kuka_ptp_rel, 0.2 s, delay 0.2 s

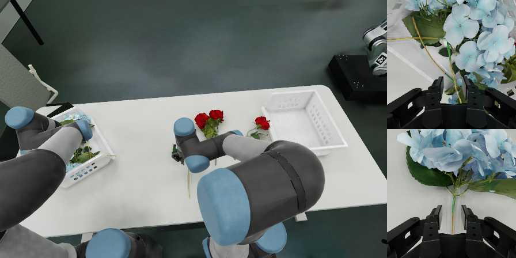R joints -164 -84 133 -140 -90 19, 350 -13 58, 1 0 -100, -6 -100 0, 30. L joints -161 -81 120 -147 -99 205, 486 513 153, 34 -5 -94, 14 99 0, 30. Camera -99 -19 976, 57 -4 -82, -9 -100 -2

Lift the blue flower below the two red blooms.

R: PTP_REL {A1 0.00, A2 -0.02, A3 -0.07, A4 0.08, A5 0.00, A6 0.01}
R: GRIP(30.1)
L: PTP_REL {A1 0.23, A2 -4.33, A3 -2.57, A4 8.37, A5 0.38, A6 0.69}
